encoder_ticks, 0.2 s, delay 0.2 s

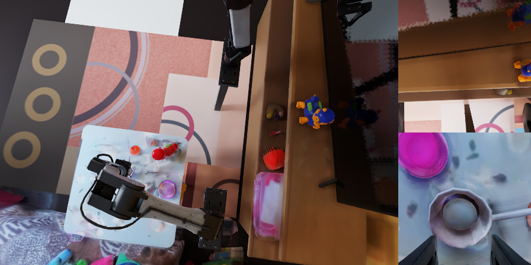R joints 165 156 89 -15 -1 -8, -430 -199 70, -14 1 -99, 12 99 0, 45. L joints 12 77 97 -84 7 11, 274 347 592, 46 -3 -89, -1 -100 3, 98. Camera -74 -136 1091, -2 16 -99, 99 13 0
3926,3827,3060,1880,2035,1954,45,2187,2924,3154,1094,2129,2169,98

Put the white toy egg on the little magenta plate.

3931,3881,3099,1895,2036,1958,44,2187,2924,3154,1094,2129,2169,98
